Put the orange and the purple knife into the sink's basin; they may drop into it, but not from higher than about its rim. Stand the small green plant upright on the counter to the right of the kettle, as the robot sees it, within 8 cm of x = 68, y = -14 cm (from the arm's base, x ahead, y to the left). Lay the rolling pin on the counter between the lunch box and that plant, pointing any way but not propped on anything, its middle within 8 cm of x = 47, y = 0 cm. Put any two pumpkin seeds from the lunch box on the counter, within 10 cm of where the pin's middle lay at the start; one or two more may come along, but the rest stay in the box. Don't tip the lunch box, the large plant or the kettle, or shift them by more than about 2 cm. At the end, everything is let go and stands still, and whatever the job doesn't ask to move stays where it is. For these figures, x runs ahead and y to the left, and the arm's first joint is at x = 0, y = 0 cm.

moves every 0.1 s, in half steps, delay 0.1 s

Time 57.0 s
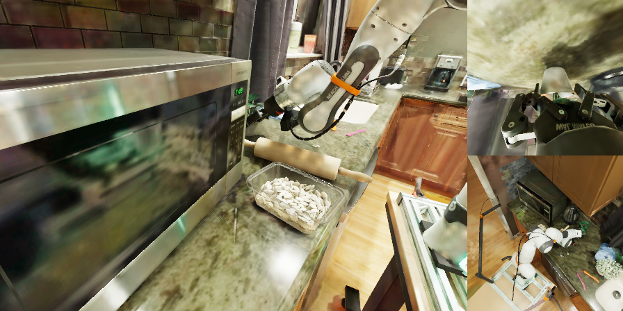C528 R519580464444570545438500422088e615469383

R504504501
R504502501
hold
hold
hold
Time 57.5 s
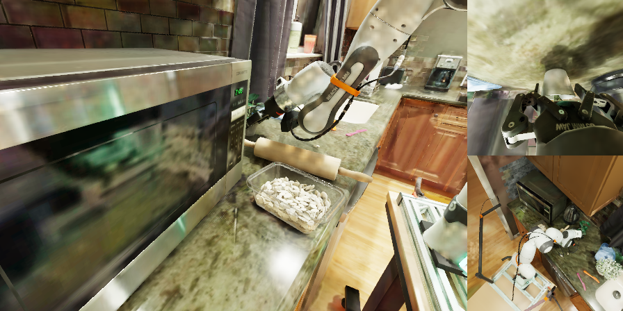C528 R520581465445570545437500422088e615469384

R498500496
R498498496
R498498496
hold
hold
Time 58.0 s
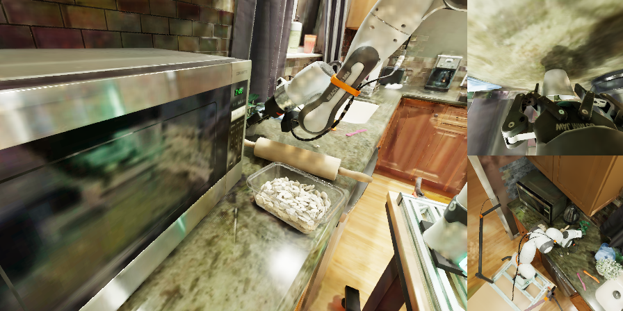C528 R520581465444570544438500422088e616468383

hold
R516478487
R532456475
R555432457
R573414442
R589410429
R599412421
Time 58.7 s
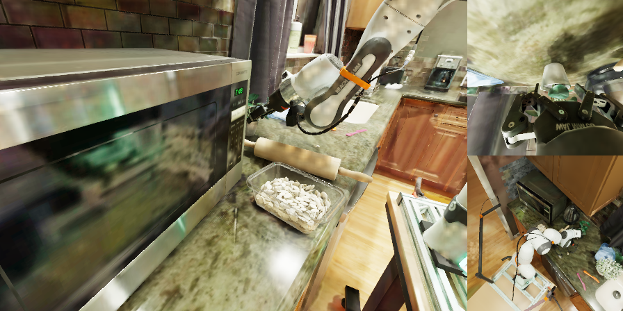C528 R525571461442568545438500421088e624463378

R603434417483502477500
R602456414467502459500
R602472414456502447500
R597476414449500443500
R600486432451508450500
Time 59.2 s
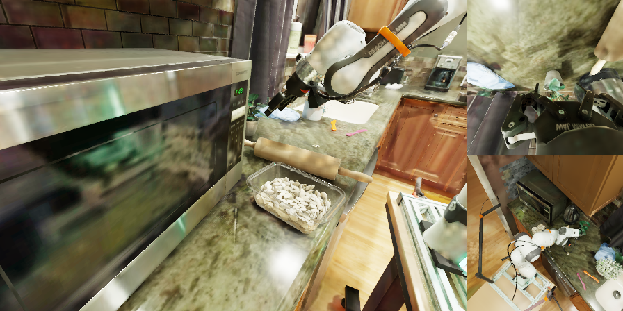C528 R544562448466589531437502423088e644454366

R597494454453516457500
R602508485461538475495
R608518508469556487495
R619526527477572496492
R626528537479580500500
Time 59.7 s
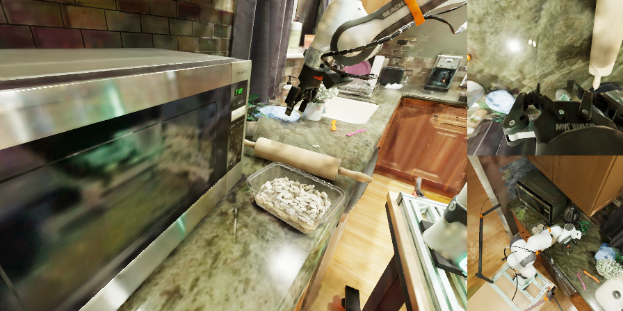C528 R561562449484597519421499438083e652453363

R632530539482582500492
R636528537483582501500
R635526536483582501493
R635526536483582501500
R632526536483584501493
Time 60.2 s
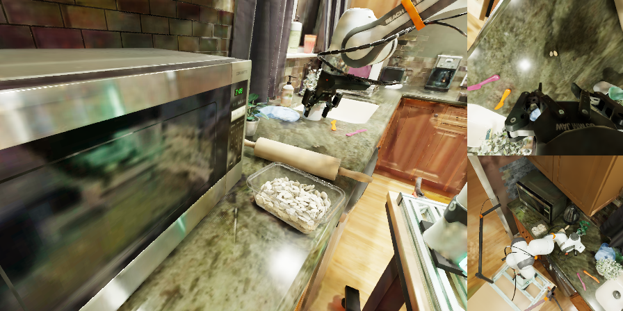C528 R586567460492598516401495485071e654453364

R629528536483584501500
R627530539483584501493
R624532543483584501500
R621534546483584501493
R618534550482584500500
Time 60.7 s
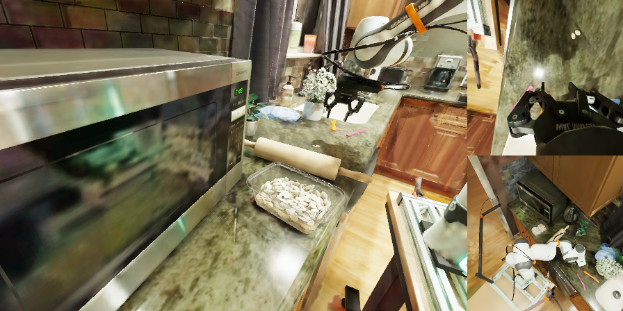C528 R612571470498599511407494535063e656453366

R611534552480582502494
R606532554480582502500
R585528546483570501495
R565526537486558501500
R530518523489538501500
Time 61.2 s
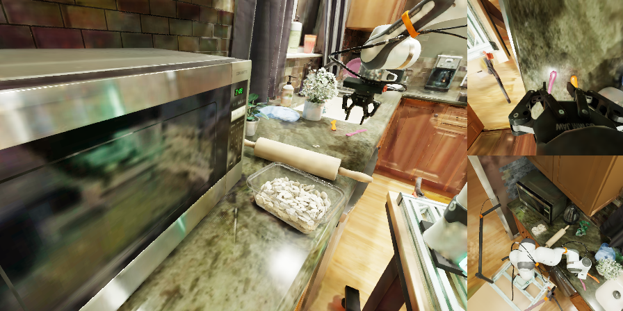C528 R634575479501600504431498573055e653454372

R505512510490522502500
R492508501493514502500
R487506497495510503500
R487504494495508503500
R487504494495508503500
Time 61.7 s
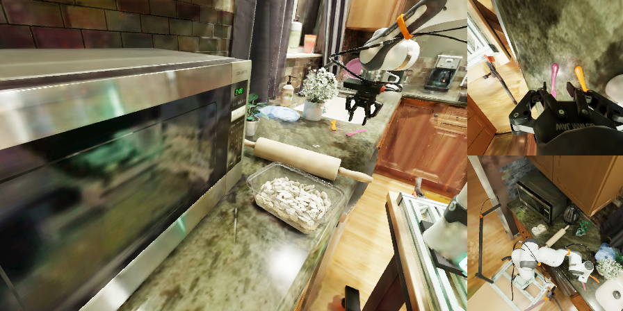C528 R636577481502600502437499578055e651455376

R488504495495506503500
R490504497
R493502499
hold
hold
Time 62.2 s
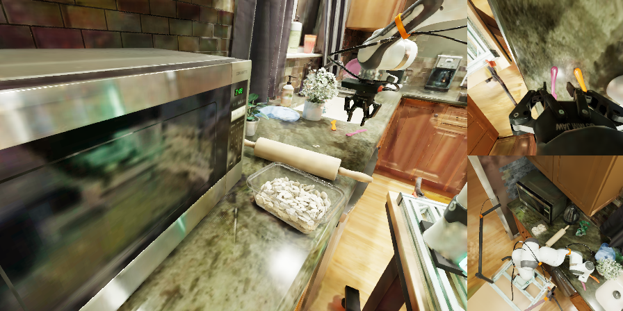C528 R635577481501600500439500579055e650455376

hold
hold
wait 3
R501520498
R503542497
R504554498
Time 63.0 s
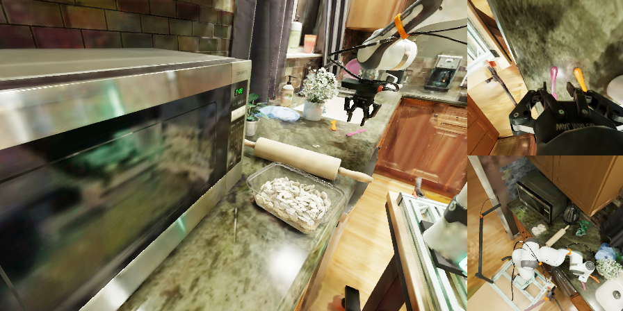C528 R635578480500600499440501580055e649456377

R506560500503496500500
R506558502503494500500
R504552501504494501500
R503536503504494501500
R503522503504494501500
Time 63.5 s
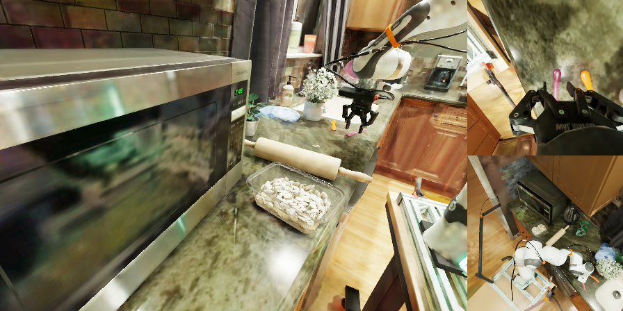C528 R635587480501600498441502580055e646457381

R502512501504494501500
R500508503506494502500
R500506503506494502460
R499506502506494502460
R501506498503496503460
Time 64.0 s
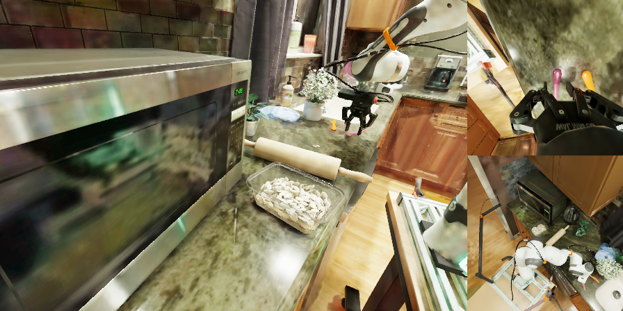C528 R635588481501600499439501580042e646458382

R500504497502496501460
R500502497502498501468
R501500498502500501479
R501498498500500500483
R501498496500500500483
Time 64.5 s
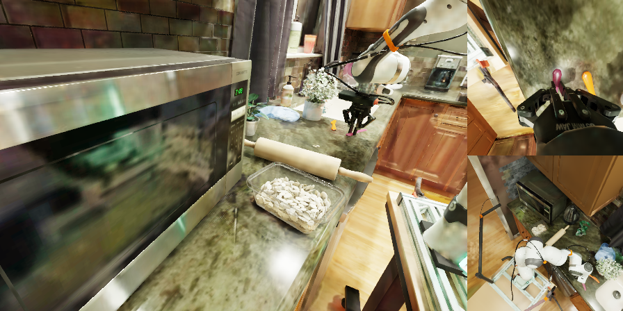C528 R635588481501600500438500579017e646458382

R501498496500500500483
hold
hold
hold
hold
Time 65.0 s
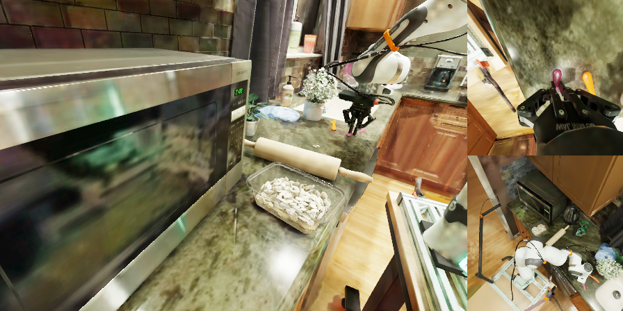C528 R635588480501600500438500579017e646457381

R503474500
R502448501
R502430501
R504420498
R506436500
